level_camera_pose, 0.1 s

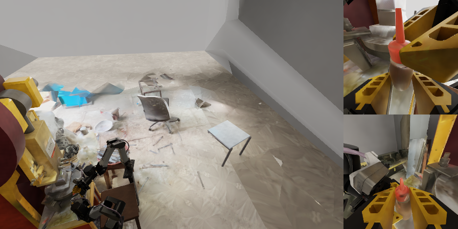R -708 1191 665, -46 13 -88, -88 4 47, 24. L -705 1251 654, -65 28 71, 73 -2 68, 38. Camera 2108, 0 58 82, 100 0 0
R323798416454513412412504547024 L324813414435528571573498568038

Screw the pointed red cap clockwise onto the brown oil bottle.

R322798416451513414413503549014 L323812413433527569571497570028
